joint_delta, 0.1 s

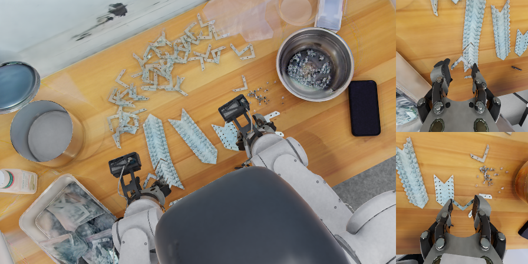R joints -107 -82 76 -124 -98 11 70, 305 -198 50, 48 -5 -88, 9 -99 11, 46. L joints 101 -82 -62 -122 85 23 -71, 286 84 66, 40 -19 -90, -11 -98 15, 47. Camera 172 14 1285, 14 -7 -99, -44 -90 0

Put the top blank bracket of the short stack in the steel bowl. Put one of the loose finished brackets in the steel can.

R480520523489491494453489 L485481434494444509496489
